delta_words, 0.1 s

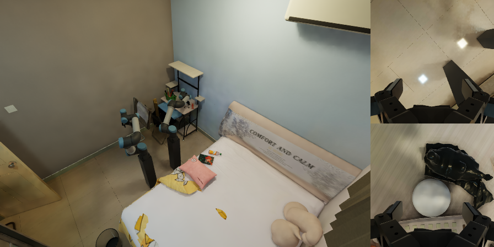R -35 1868 2670, 7 98 19, 94 0 -33, 85. L -791 1614 1706, 1 100 3, 100 -1 -3, 85. Camera 2666, -1 67 74, 100 1 0

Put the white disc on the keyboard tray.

R right 1 down 43 away 8 tipaway 0 open 1 L right 0
